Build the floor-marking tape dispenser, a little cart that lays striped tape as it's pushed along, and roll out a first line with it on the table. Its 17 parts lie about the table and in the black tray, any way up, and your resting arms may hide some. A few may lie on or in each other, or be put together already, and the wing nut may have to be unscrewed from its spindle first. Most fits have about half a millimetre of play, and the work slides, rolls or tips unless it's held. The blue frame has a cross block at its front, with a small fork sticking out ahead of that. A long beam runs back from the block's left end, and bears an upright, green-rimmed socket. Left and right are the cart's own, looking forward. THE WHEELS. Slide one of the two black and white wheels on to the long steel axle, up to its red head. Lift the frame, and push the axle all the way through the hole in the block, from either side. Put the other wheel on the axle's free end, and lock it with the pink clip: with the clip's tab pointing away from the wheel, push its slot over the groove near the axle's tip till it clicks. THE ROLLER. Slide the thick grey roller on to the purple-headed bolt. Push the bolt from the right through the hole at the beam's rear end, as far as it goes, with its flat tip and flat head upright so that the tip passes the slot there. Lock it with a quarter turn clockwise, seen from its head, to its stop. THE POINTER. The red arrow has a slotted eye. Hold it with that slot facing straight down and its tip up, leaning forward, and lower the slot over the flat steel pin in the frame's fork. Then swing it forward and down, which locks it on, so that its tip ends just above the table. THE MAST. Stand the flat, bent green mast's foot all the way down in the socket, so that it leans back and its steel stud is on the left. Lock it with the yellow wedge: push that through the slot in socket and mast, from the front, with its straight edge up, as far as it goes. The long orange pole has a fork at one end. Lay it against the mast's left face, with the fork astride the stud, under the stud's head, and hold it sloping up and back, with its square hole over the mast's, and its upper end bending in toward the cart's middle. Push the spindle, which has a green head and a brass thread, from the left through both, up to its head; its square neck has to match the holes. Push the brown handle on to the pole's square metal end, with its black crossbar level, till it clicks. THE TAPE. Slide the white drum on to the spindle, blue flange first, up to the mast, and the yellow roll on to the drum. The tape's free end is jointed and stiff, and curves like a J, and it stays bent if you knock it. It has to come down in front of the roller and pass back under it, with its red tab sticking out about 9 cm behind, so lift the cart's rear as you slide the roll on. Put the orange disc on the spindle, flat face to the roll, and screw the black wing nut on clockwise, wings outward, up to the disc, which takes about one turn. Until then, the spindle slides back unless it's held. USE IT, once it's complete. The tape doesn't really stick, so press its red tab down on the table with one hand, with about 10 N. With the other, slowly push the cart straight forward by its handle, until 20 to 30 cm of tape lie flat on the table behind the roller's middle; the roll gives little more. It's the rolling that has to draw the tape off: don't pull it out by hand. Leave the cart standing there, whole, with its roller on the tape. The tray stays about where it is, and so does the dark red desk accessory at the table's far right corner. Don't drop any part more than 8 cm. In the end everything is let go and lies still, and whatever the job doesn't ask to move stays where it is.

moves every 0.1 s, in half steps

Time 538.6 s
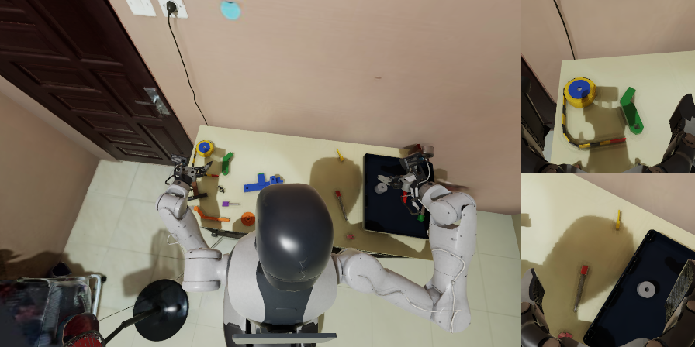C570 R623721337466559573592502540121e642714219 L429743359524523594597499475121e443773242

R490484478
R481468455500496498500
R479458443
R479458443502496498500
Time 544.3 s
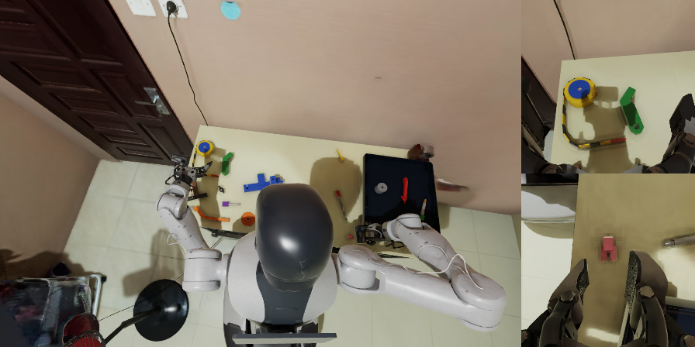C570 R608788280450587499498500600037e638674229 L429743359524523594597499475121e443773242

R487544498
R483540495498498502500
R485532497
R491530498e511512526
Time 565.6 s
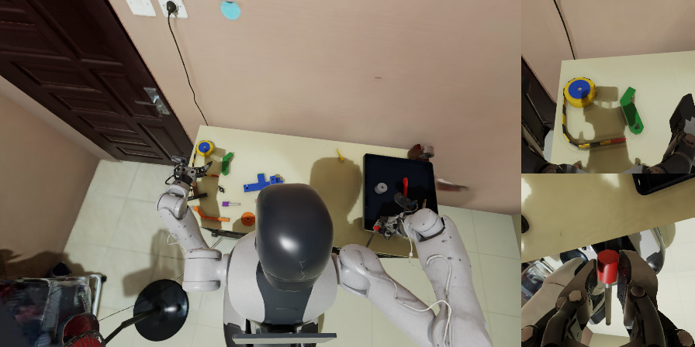C570 R616749288481597516582525448019e611656208 L429743359524523594597499475121e443773242

R458486557500514500490
R458486557500514500490e533502532
R458486557500514500490e537504536
R457492561500512500490
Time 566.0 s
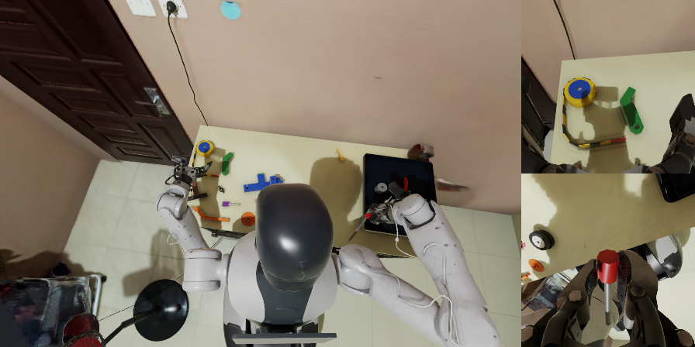C570 R608746299483597518574524438019e616656215 L429743359524523594597499475121e443773242

R459498563500514500490
R463514560500514500490
R466528555500514500490
R472546544498514500490
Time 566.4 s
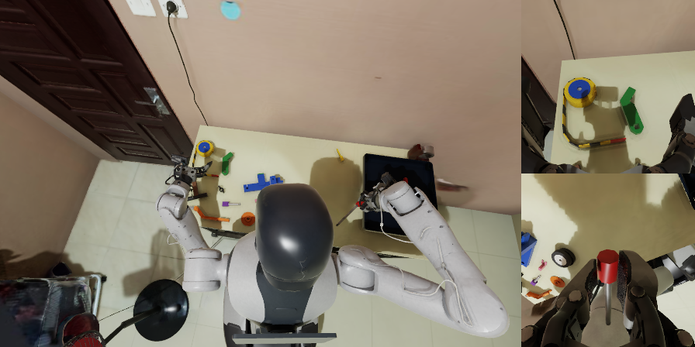C570 R602749310486597520567524430019e624657225 L429743359524523594597499475121e443773242

R481558536498512502490e519496576
R488568525498510502490e510492571
R501574514496510499490
R498574513496508501490
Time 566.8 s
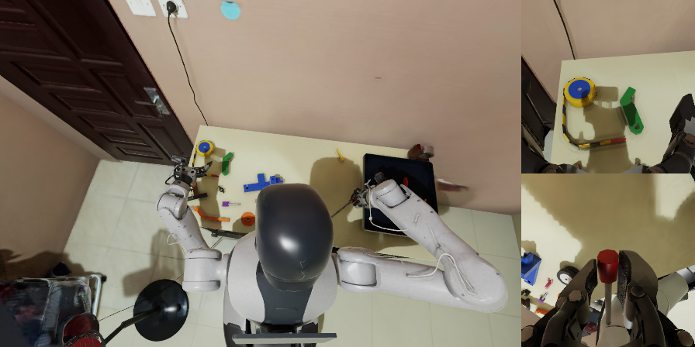C570 R601763317489597521560524424019e628658240 L429743359524523594597499475121e443773242

R498572513498508502490
R498572513498508502490
R498574513498508502490e527538554
R496574513498508502490e527544554
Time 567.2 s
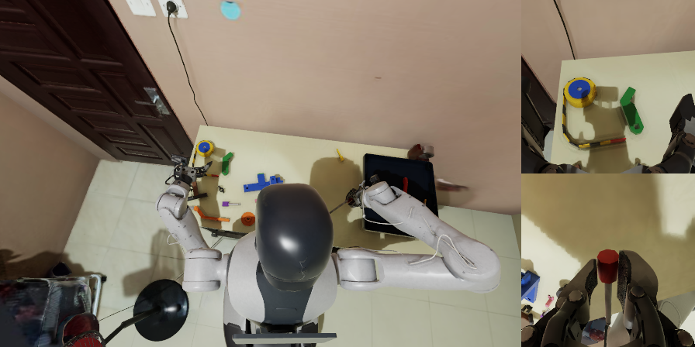C570 R601777320490597522556524420019e634665250 L429743359524523594597499475121e443773242

R500574510498508500490
R497546505
R497538505498504502490
R500540512500506500490
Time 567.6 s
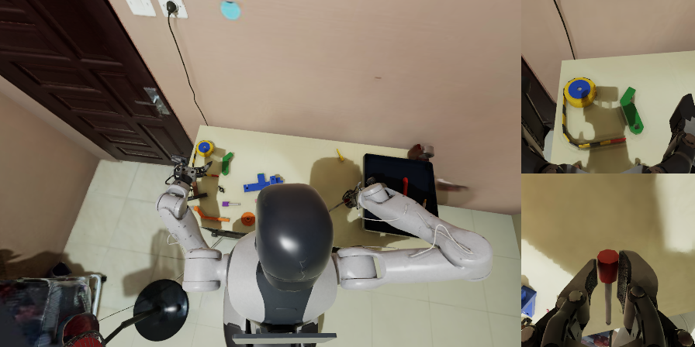C570 R602787322491597522552524418019e638673256 L429743359524523594597499475121e443773242

R500544508
R496528503
R496522501
R498520502
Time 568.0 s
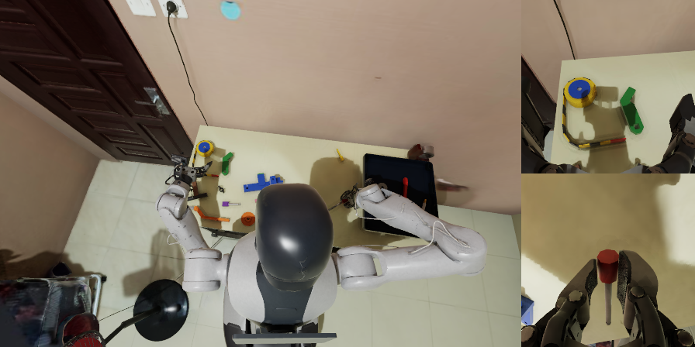C570 R602792323491597522551523417019e640678259 L429743359524523594597499475121e443773242

R498522500500502502490
R498518502
R498514502
R498510502
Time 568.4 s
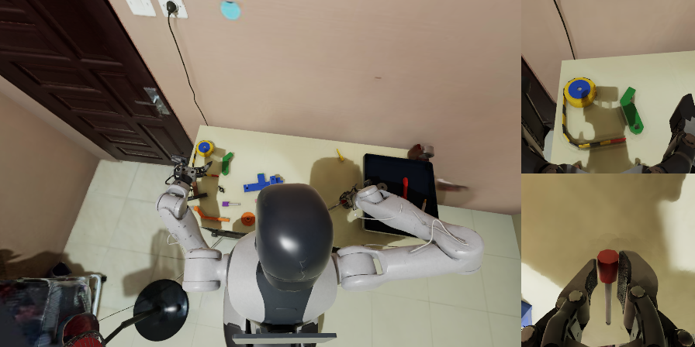C570 R601796323491597522550524417019e641682260 L429743359524523594597499475121e443773242

R500510502
R500510502
R500510502
R498506502
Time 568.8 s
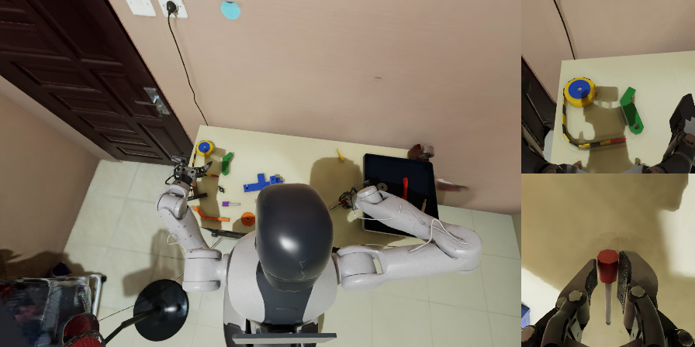C570 R601798323491597522550524417019e642684260 L429743359524523594597499475121e443773242

hold
hold
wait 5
R500510500
R500516500
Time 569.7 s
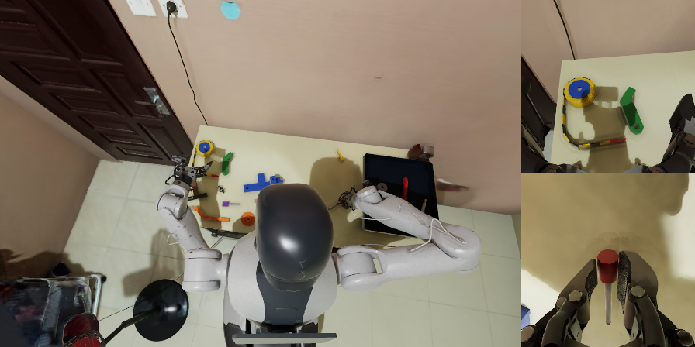C570 R601799323491597523550524417019e642685261 L429743359524523594597499475121e443773242

R500518498
R500510498
R500508498
R498510500
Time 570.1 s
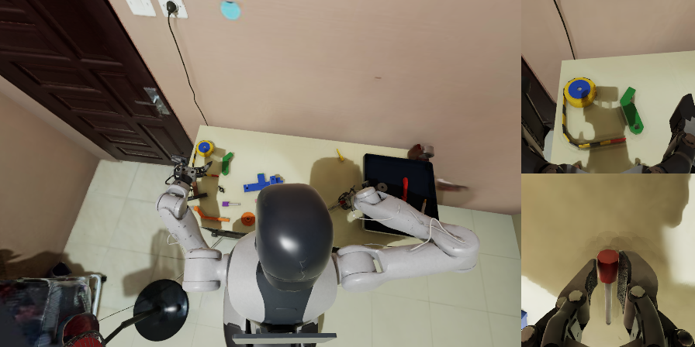C570 R601801323491597522550524417019e643687261 L429743359524523594597499475121e443773242

R498512500
R498512498
R500510498
R500506498
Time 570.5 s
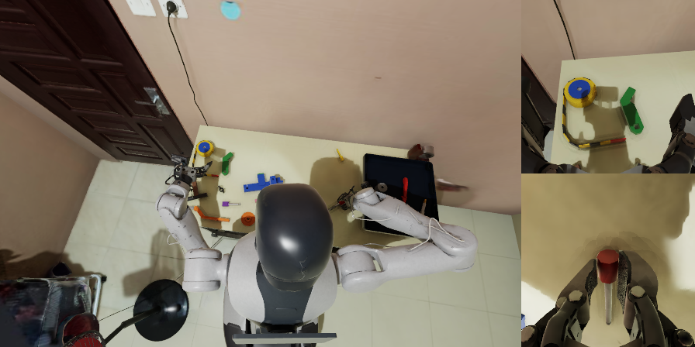C570 R601803323490597522550524417019e643689261 L429743359524523594597499475121e443773242

hold
hold
hold
R500500500498500500514 L524516489490510492500
R500500500498500500510 L548530476482520481500
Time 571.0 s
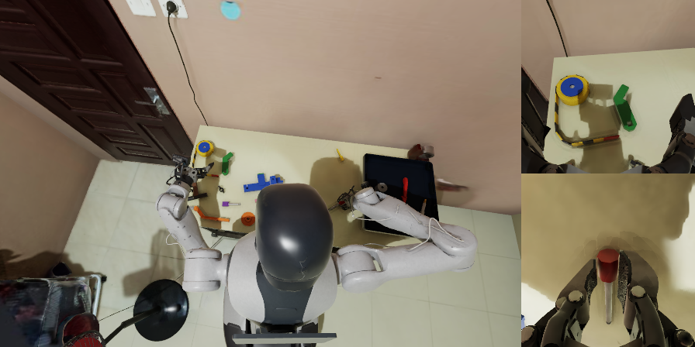C570 R601804323491597522550524417024e643689261 L432745358530526592595493470121e442773242

R498500500500500500512 L556540473479524477500
R498500498500500500505 L554542473477524478500
R499474496 L554542473478524480500e452488473
R501450494 L556540473478524480500e443484468
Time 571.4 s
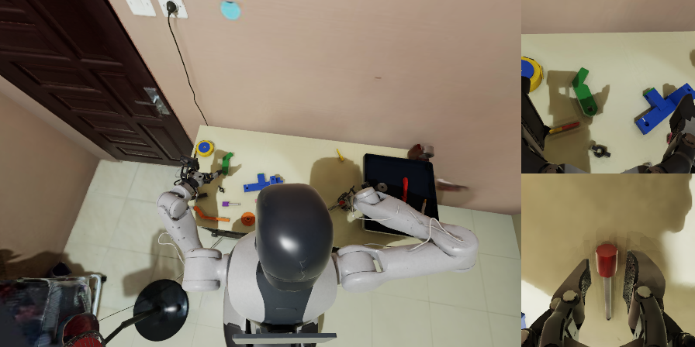C570 R601801322490597521550523416032e643687261 L444752352550532580586473457121e437771239

R507436503504486497500 L555546469476526480500
R509438506505474495500 L556544471476526480500
R512458510507468493500 L556538473476522482500e452482485
R510474512509464492500 L560534474475520485500e442476485
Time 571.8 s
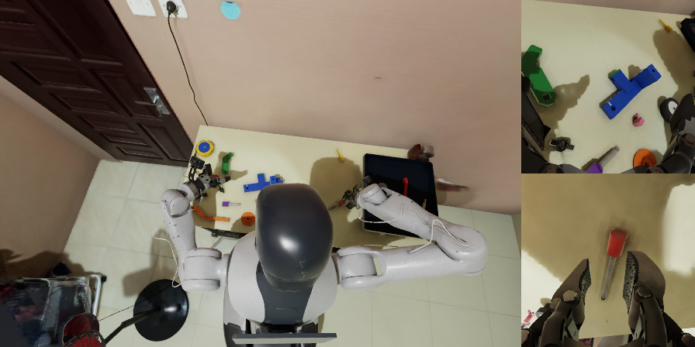C570 R602791323489597523566525429032e639676259 L456759346568535565573453449121e429769236

R510486508509462492500 L561538470471520489500
R510488508508462490500 L564534471470520492500
R509490504508464490500 L565526475470518494500e454480515
R507494503509464492500 L565522477471516495500e445474519
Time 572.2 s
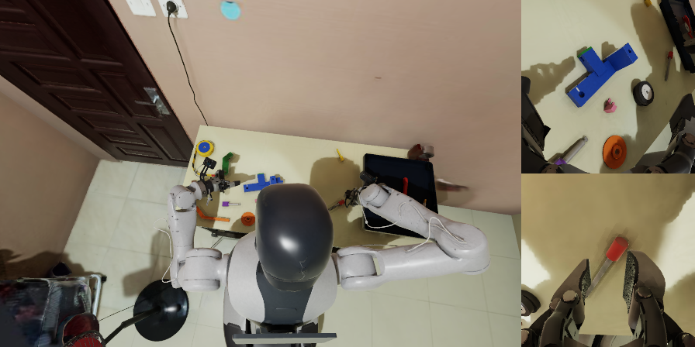C570 R603789326488595527584525452032e636671260 L469765341577542547563438453121e421765238

R506496499511464492500 L566524475468516502500
R504498499513464491500 L569520477468514504500
R504500497513466493500e497492493 L569512479471514506500e465478550
R504500497513466493500e498494490 L569512479469514508500e460470557
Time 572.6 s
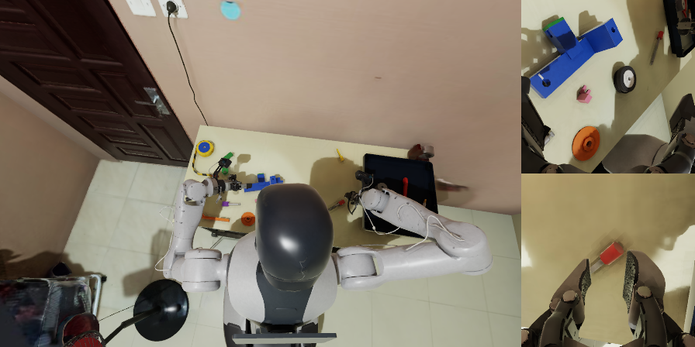C570 R604789326485594532594523475032e635668260 L481769337580551531560430462121e415762244

R502498498515466493500 L565516475474514513500
R500498498515466493500 L566516475478516514500
R502500498515466493500 L566516473489518516500e487478560
R504500497515466493500 L568516473495520517500e483472560
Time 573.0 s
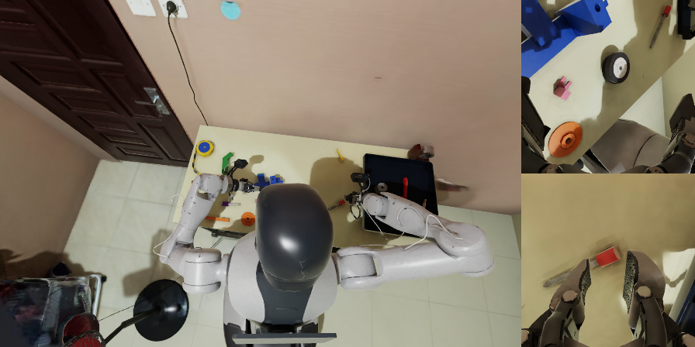C570 R603788326480590539598519507032e634667260 L496773331576564512564431466121e413758258

R503502495515466493500 L561522468505522524493
R503502495515466493500 L559522468513524526493
R505502495515468493500 L555520467519526523491e495476548
R506502497515468493500e505506493 L549518470523526522495e491470547
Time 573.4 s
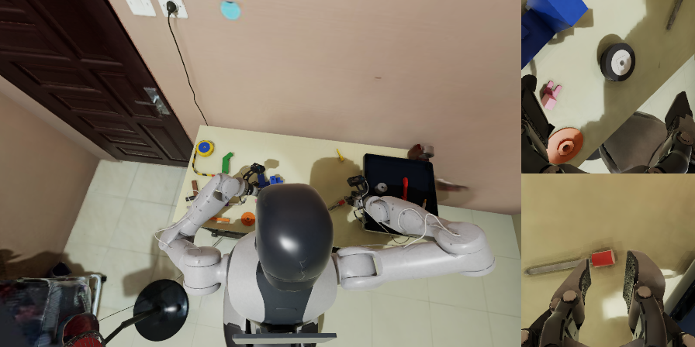C570 R603789326473586544593512533032e633666260 L507778325565575508568446450111e412754267

R506504497515466493500e509510492 L537520472527522523493
R502500502517466495500 L537516472527522521500
R502500502515466495500 L539516470526524519494e504478540
R504502499513466495500 L537516472526524519500e505474546
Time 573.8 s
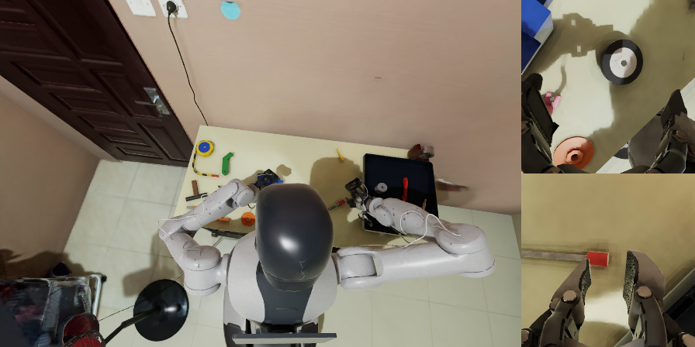C570 R603788326465582545581503558032e634668259 L514782320555583514566468431104e413751275

R504504497513466495500 L532518474528522521494
R504504497511470496500 L532514476524520520495
R504502497506480499500 L524508479514514511500
R504502499504484499500 L520506486512512508495e506476533
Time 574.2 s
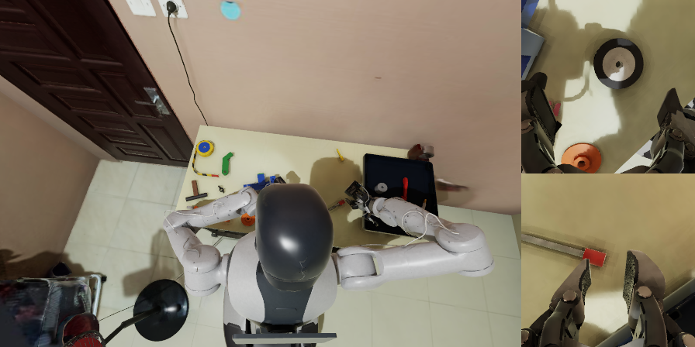C570 R603789326457579543568497573032e635669260 L520785316547586521560486421098e416749281

R504502499504484499500 L516508489514512510500e505472538
R502502500504484499500 L512508490514510511500
R502500500504486499500e509512492 L514506489510508508500
R500500500502490500500e509510492 L514504489507508505500
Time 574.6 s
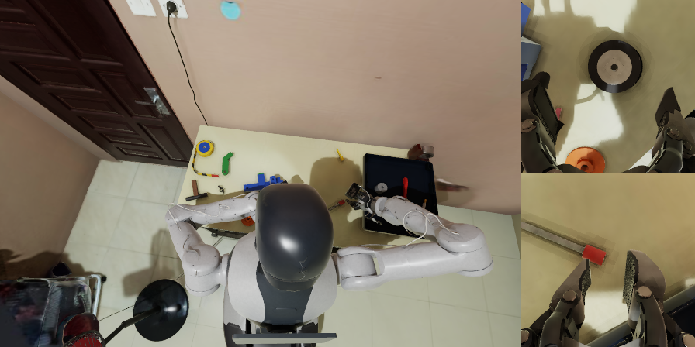C570 R604789325453579541560495580032e636671260 L522786315543587525556496417095e418745286

R501498504 L509502494505506503500e502476522
R503500504504482499500 L503500495e496472523
R502500500506466499500
R505500503506462499500
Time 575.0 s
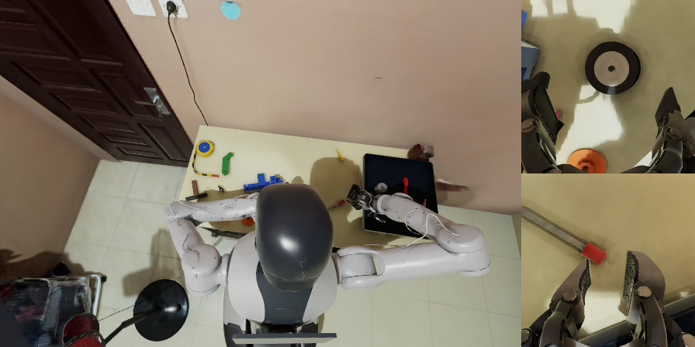C570 R603789325447578534545492589032e638674260 L523787314542587525554499416095e418742290

R505502503504462501500
R505502503502464502500 Le494482511
R503502504500464502500 Le494478513
R503502504498462502506e514544510
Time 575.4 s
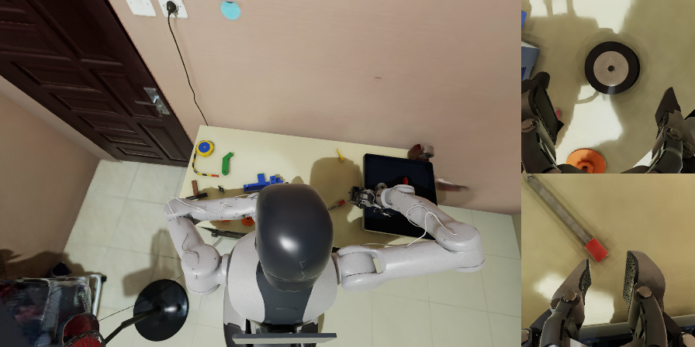C570 R604789325438577517518492598033e640680263 L523787314542587525554498416095e417740291

R503502506498462502506e512542518
R503502506496464503505
R503502504494464503500
R504504501494462501500 Le498484511
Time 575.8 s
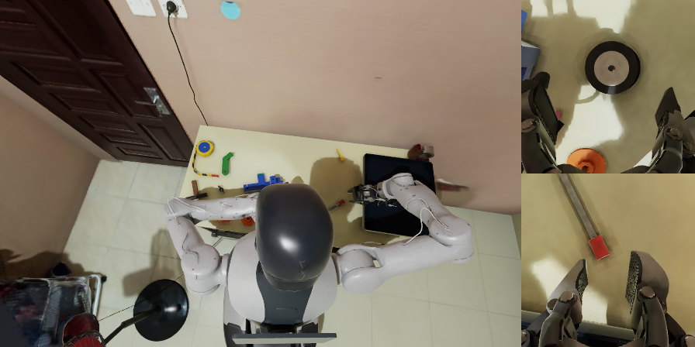C570 R604788325434575498490494599039e640686270 L523787314543587525554498416095e417739291

R504506499494462501500e460492587 Le496482511
R504506501492462502500e449488593
R509508496491458498500
R506508499493458497506
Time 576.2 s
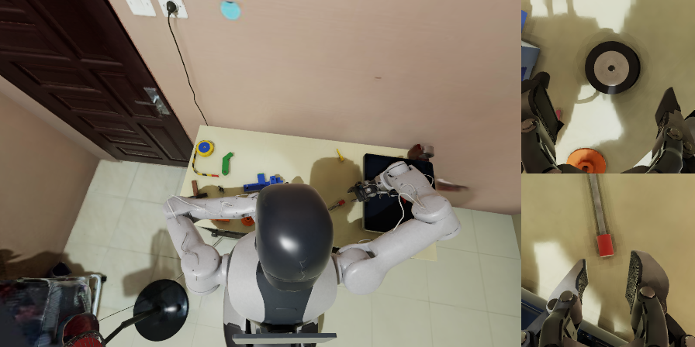C570 R605788325436574479466497594039e633686284 L523787314542587525554499416095e417737293

R504506499494460499506
R502504502496478499500
R502504502498494498500 Le499490506
Le499490506
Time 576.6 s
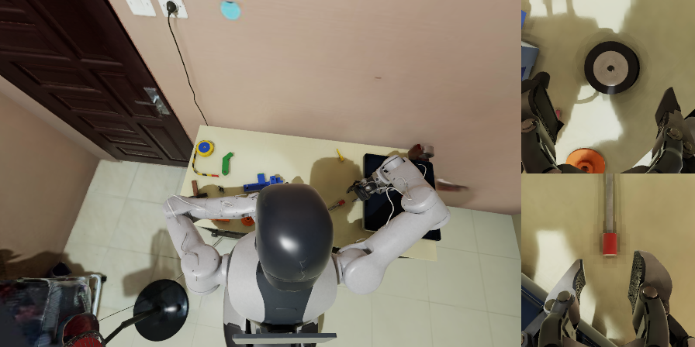C570 R605789325440573466451500587044e627688291 L523787314542587525554498416095e417736293

hold
hold
hold
R491524496 L507524503
R484542491498500500500 L511544504
